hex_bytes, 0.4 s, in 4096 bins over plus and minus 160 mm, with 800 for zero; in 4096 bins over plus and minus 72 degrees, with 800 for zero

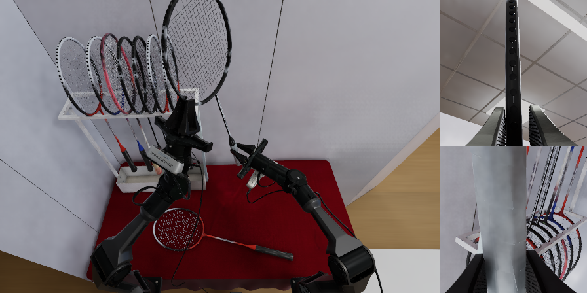R 44 658 507, -78 2 62, -60 24 -76, 23. L -80 335 382, 22 -89 39, 80 -6 -60, 15. Camera 1124, -1 78 62, 100 2 0

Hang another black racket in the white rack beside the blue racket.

7FA8038007FE7FD802FFF8087F77FD8037FD800FFF
